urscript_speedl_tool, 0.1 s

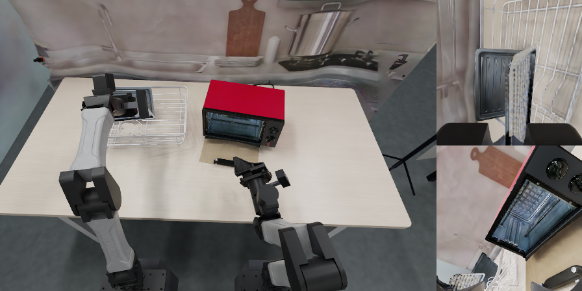R 93 739 438, -16 -1 99, 45 89 8, 60. L -359 661 623, 0 72 69, 11 69 -72, 7. Camera 892, 2 82 57, 100 -3 0

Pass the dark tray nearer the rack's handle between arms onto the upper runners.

speedl(in_tool([0.062, -0.039, -0.028, 0.23, -0.23, -0.41]), a=5) # right
rq_move(49) # right
speedl(in_tool([0.046, 0.020, -0.059, -0.07, 0.18, -0.24]), a=5) # left
rq_move(255) # left
